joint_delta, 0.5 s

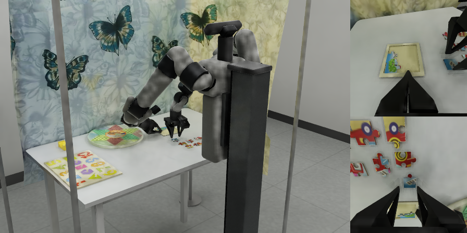R joints -71 31 -98 -94 -31 -11 -51, 352 -53 25, 1 0 -100, 21 98 1, 40. L joints -31 20 -47 -63 7 -14 -62, 462 -40 16, -15 -82 -55, -98 21 -5, 0. Camera -1113 1165 818, 72 -60 -34, -64 -77 0

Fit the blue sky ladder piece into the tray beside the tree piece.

R505494499499501506499501 L508509485500495514508500
